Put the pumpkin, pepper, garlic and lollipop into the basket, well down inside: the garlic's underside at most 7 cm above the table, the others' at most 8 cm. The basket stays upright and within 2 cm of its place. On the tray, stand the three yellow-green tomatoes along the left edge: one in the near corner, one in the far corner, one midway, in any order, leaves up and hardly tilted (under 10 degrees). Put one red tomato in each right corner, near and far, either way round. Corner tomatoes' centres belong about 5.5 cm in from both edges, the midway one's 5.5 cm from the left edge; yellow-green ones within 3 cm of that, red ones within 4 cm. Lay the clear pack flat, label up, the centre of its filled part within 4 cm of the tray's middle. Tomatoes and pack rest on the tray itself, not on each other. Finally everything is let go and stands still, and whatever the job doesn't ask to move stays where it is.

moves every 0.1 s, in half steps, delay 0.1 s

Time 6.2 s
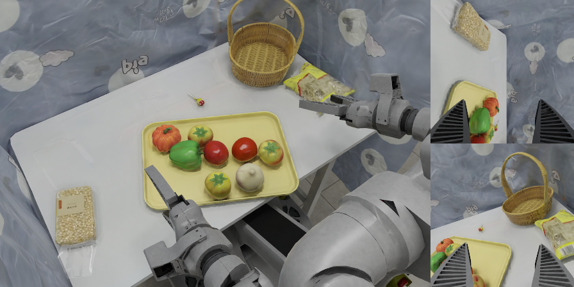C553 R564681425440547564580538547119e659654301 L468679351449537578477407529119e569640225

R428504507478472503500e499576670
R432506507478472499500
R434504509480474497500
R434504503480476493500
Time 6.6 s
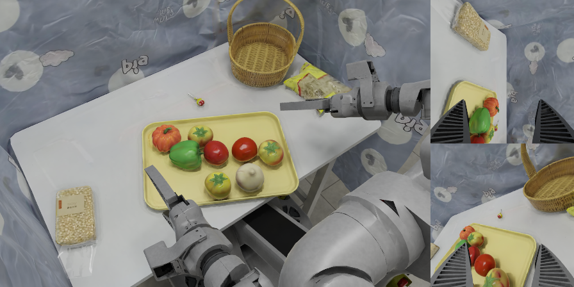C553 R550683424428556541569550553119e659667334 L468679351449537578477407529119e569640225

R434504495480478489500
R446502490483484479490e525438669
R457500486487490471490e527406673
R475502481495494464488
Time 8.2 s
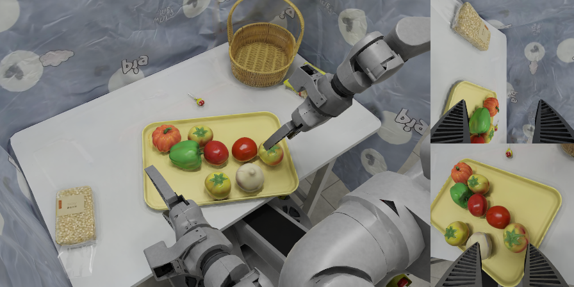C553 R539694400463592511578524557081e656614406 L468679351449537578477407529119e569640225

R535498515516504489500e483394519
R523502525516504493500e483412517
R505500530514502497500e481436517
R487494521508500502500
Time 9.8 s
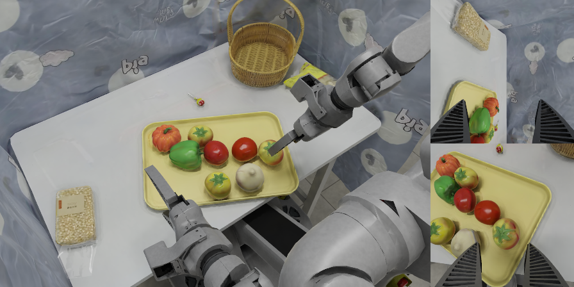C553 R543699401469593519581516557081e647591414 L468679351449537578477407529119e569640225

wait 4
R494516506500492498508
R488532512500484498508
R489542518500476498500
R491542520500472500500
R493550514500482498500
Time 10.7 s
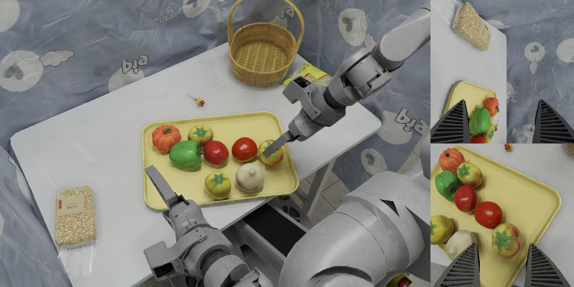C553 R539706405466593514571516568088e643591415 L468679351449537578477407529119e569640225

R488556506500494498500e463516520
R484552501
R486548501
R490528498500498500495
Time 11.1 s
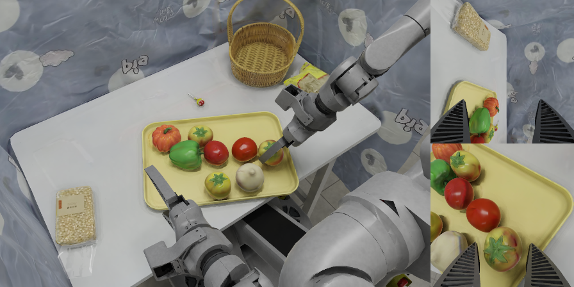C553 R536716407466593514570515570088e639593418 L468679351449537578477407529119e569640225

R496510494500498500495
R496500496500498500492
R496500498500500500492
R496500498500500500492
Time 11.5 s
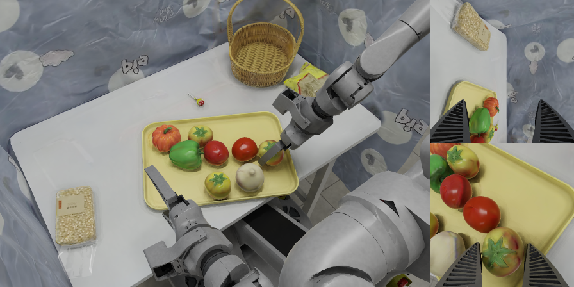C553 R536717406466593513570515570078e637594419 L468679351449537578477407529119e569640225

R498500498500500500492
R500500500500500500492
R500500500500500500492
R500500500500500500495
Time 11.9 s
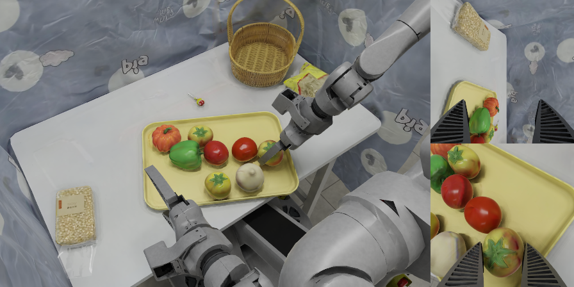C553 R536717406466593513570515570073e637594419 L468679351449537578477407529119e569640225

R500500500500500500495
R500484500500500500506
R500468500
R494438498500496500500
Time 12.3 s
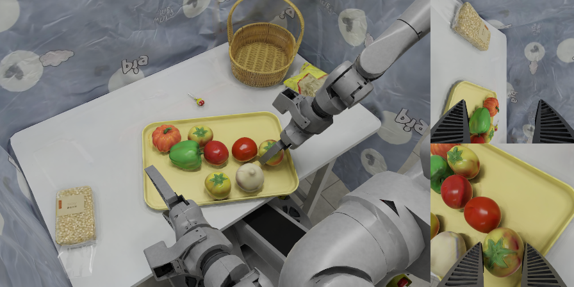C553 R536716406467593513570515570073e637593418 L468679351449537578477407529119e569640225

R488420496502492500500
R476426497502488502500
R470442491502488502500e492476498
R480468495500492502500
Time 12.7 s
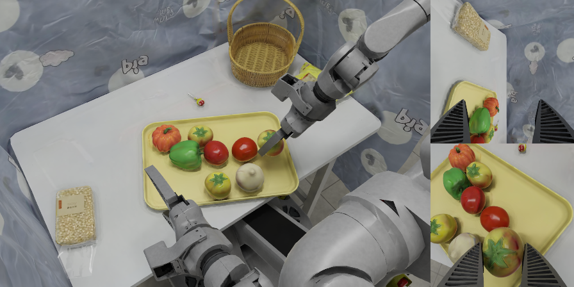C553 R533703404466593511566515573073e639588417 L468679351449537578477407529119e569640225

R496492500
hold
hold
hold
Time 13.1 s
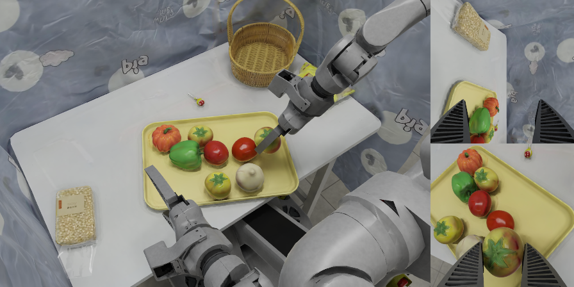C553 R531700404465593511564515575073e637586417 L468679351449537578477407529119e569640225

R482486493500494500500
R463474485500490500500
R447474482502484500500
R441480478502482498500
R441490472500482498500
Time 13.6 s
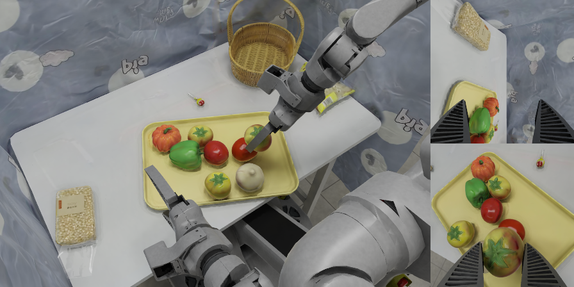C553 R523695402464593509558515580073e630583419 L468679351449537578477407529119e569640225

R441498470500482498500e432504513
R439504468500484498500e430512511
R443510468498484498500
R441512468498482498500
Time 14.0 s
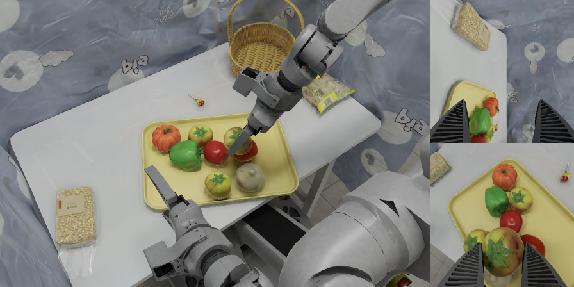C553 R509693397463593505549515586073e616582421 L468679351449537578477407529119e569640225

R439512468500482498500
R439514468500482498500
R439514466500482498500e432526497
R439514468500482498500e434532495
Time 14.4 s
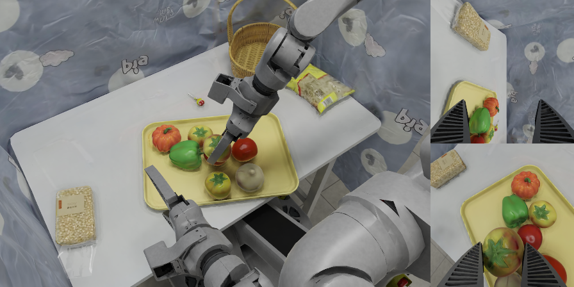C553 R495694391463593500538515591073e601583421 L468679351449537578477407529119e569640225

R443520470498484498500
R439522468498482498500
R437522469500482498500
R439524468500482500500
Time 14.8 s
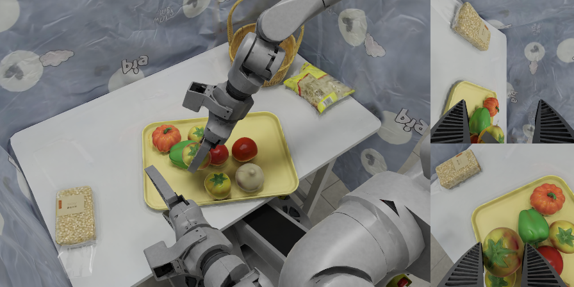C553 R482697386464593495527515595073e588588419 L468679351449537578477407529119e569640225

R439526468500482500500e437542477
R443532468500482498500e437548473
R447540466500482498500
R471528475500490498500
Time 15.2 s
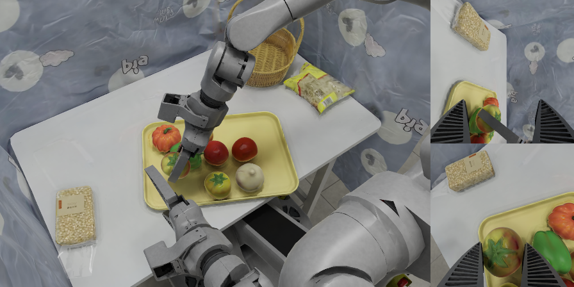C553 R469701381464593492515515598073e576595414 L468679351449537578477407529119e569640225

R479530481498492498500
R477536485498492500500
R479540485500492500500
R492528488
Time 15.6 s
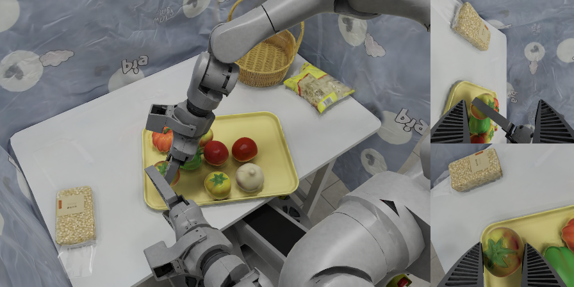C553 R463707378464593489509515598073e569600410 L468679351449537578477407529119e569640225

R500526494
R504528498
R504528498
R500524496
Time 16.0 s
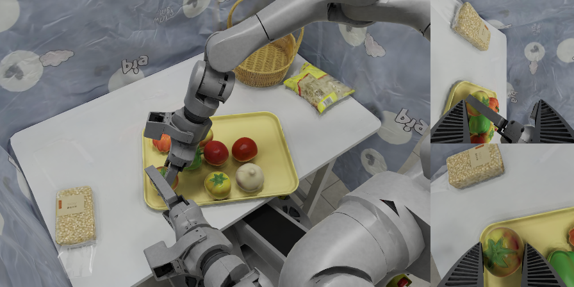C553 R463711377465593489508515599073e567603408 L468679351449537578477407529119e569640225

R500520498e498524498
R502518498e500522498
R502516498
R502516500
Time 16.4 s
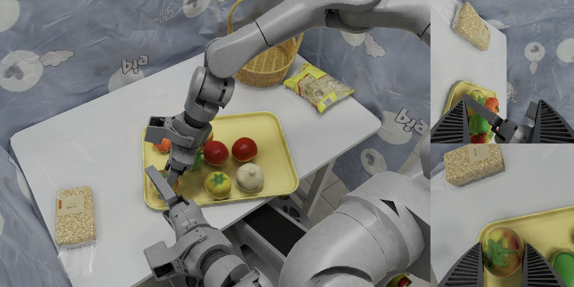C553 R463714377465593488508515599073e567606408 L468679351449537578477407529119e569640225

R500516500
R500512498
R500506498500500500517
R502504498500500500517
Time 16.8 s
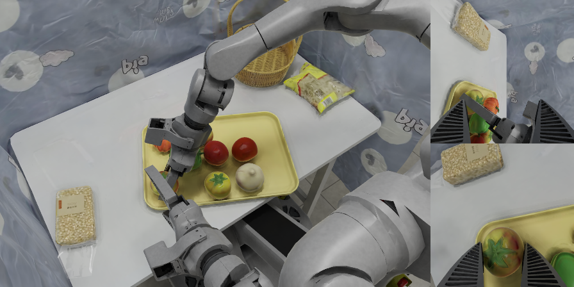C553 R463716377465593489508515599076e567607408 L468679351449537578477407529119e569640225

R502506498500500500511
R502506498
R502506498
R502504498
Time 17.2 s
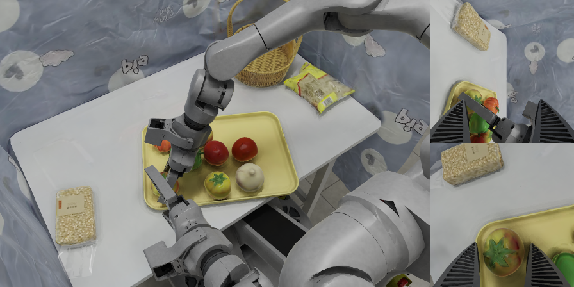C553 R462716377465593489508515598089e567607408 L468679351449537578477407529119e569640225

hold
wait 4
R510476504
R518452509
R519430529504504500500
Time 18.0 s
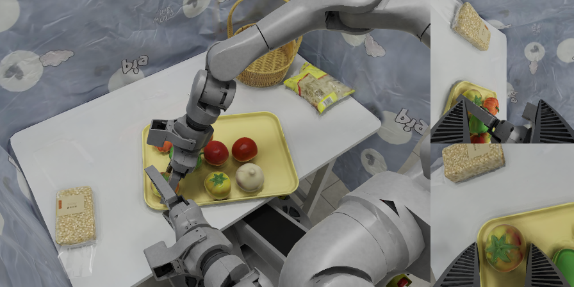C553 R465715377466593488508515599089e568606409 L468679351449537578477407529119e569640225

R518422543506508500500
R510438556508512500507
R505454566508512500507e521484513
R501470570508512500514e514498509
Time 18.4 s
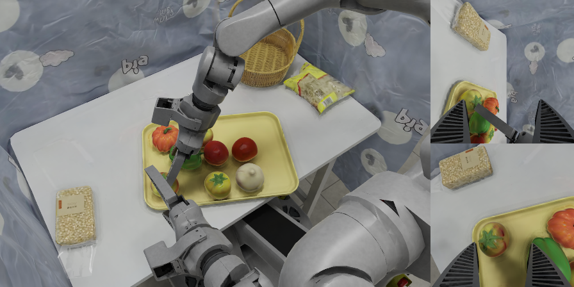C553 R468703385466594495514511598093e573598412 L468679351449537578477407529119e569640225

R499484574508514500512
R495492572508514500508
R495494572508514498500
R498496546506508498500
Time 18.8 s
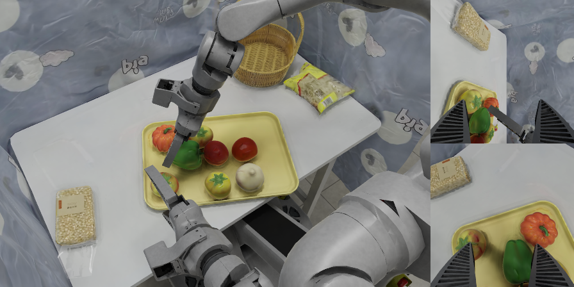C553 R467701402466594504524504597107e574598413 L468679351449537578477407529119e569640225

R496496538504506498500
R496498546504508498500
R496498546506508500500e498514498
R499498524e500514500
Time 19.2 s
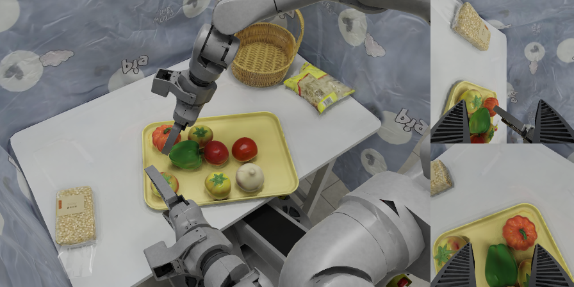C553 R466701409468594509528501596107e573598412 L468679351449537578477407529119e569640225

R499502518
R497502522500502500500
R495502520
R497504514500502498500
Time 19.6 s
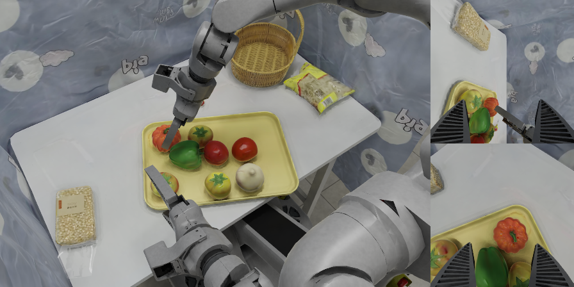C553 R466701414468594511530499595107e573600412 L468679351449537578477407529119e569640225

R498504512
R498504508
R500504510
R500502512
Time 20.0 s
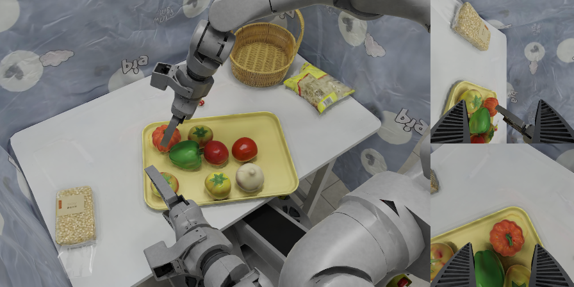C553 R465702416468594511530499595107e571601411 L468679351449537578477407529119e569640225

R500502512500502500500
R500502506
hold
hold
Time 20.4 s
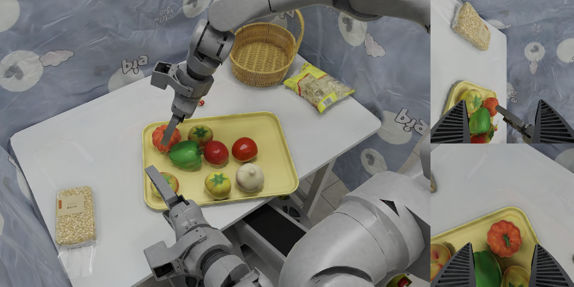C553 R465702417468594511531499595107e571602411 L468679351449537578477407529119e569640225

hold
R492518504
R486538507
R482552501
R480558501
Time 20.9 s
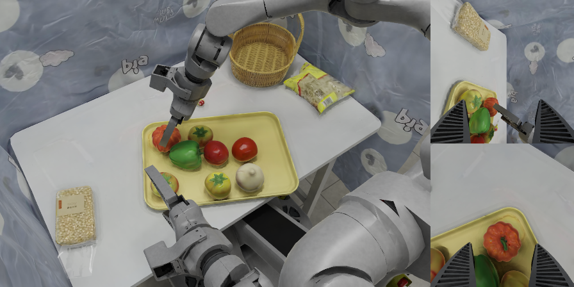C553 R464707419468594512531498595107e569605409 L468679351449537578477407529119e569640225

R482554499
R484548497
R490528494
R496510494500500500495
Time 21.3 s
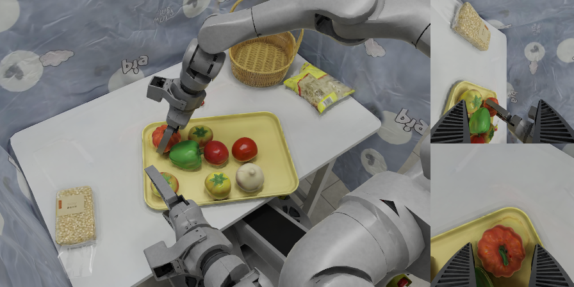C553 R460717420469594512531499595107e565612405 L468679351449537578477407529119e569640225

R498502498500500500495
R498500498500500500492
R500500498500500500492
R500500498498500500492
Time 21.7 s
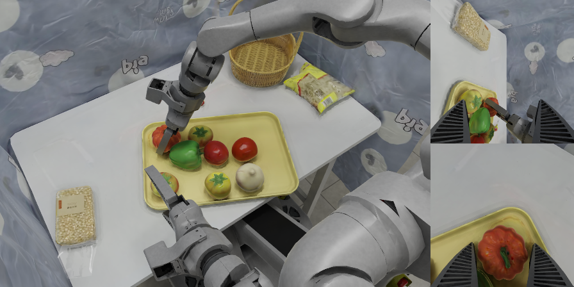C553 R460718420469594512532498595097e565612405 L468679351449537578477407529119e569640225

R500500498498500500492
R500500498500500500492
R502500498500498500492
R502500498500498500492
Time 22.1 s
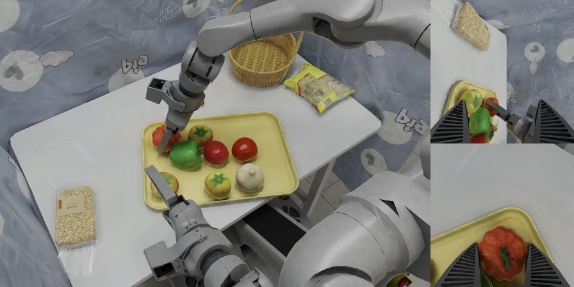C553 R460718419468594512532499595085e565613405 L468679351449537578477407529119e569640225

R500500498500500500492
R500500498500500500495
R500498500500500500495
R500484500500500500506
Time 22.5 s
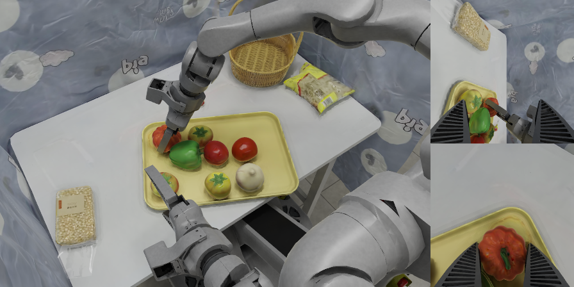C553 R460718419468594512531499595084e565612405 L468679351449537578477407529119e569640225

R500468498
R502454504
R504446512e510482512
R502464510e506492508
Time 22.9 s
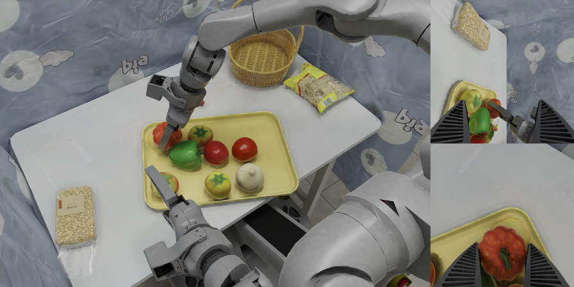C553 R461712419469594512531499595084e566610406 L468679351449537578477407529119e569640225

R504490508
hold
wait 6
R515486515502494498500
R529476529502490496500
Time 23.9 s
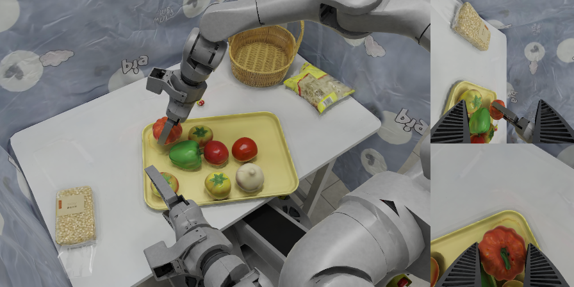C553 R462709421469594511530498596084e567608408 L468679351449537578477407529119e569640225

R542470542504488494500
R546470548506486492500
R548472548506486494500
R548474548504486494500
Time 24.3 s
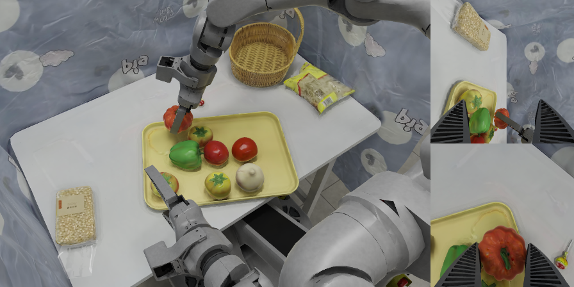C553 R470704428472595511521494598084e571603411 L468679351449537578477407529119e569640225

R550476548504486494500e527480517
R548476550506486494500e529482517
R548478544504486494500
R548478546506486494500
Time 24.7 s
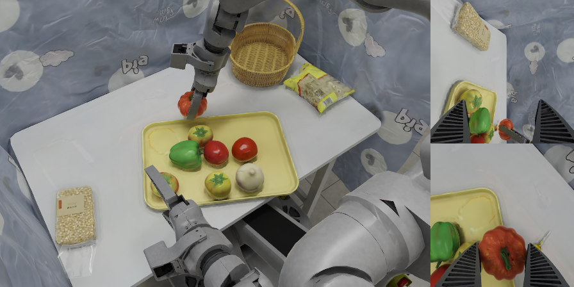C553 R480701438475596512510490599084e576598414 L468679351449537578477407529119e569640225

R548478548506486496500
R546478546506484496500
R544478548506484496500
R542476546506486498500
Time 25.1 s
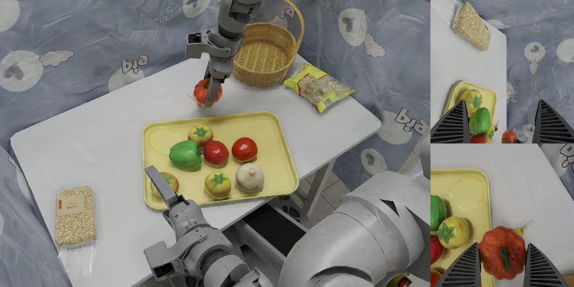C553 R491698447479597514498486599084e583592417 L468679351449537578477407529119e569640225

R542478548508486498500
R544480548508484498500
R542480546506484498500e543490512
R542478546506484498500e542494510
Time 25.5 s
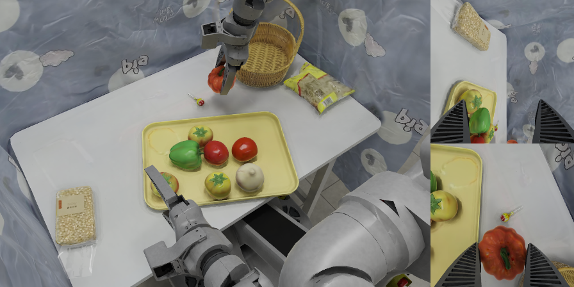C553 R502694457481597517486480597084e591588419 L468679351449537578477407529119e569640225

R542484546506484498500
R544486548506484498500
R540484548506484498500
R538484551508484498500
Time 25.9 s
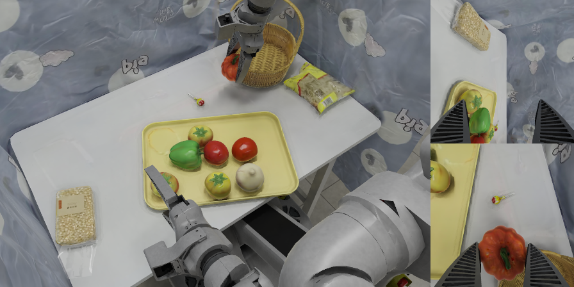C553 R512692467482596519475476594084e599586421 L468679351449537578477407529119e569640225

R538486553508482498500
R538488553506482500500
R532492557508484500500
R531496563508484500500
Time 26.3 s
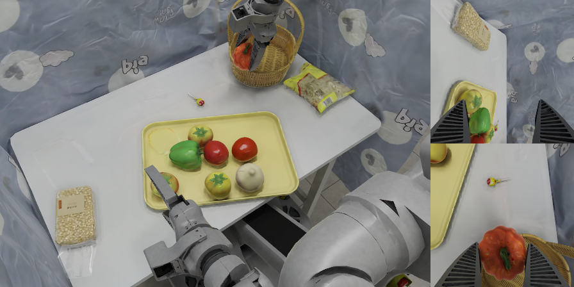C553 R520690478481596523462472588084e606584422 L468679351449537578477407529119e569640225

R520512559508484500500e516532507
R514528559508484500500e508544508
R510556542504484500500
R507566532506484498500
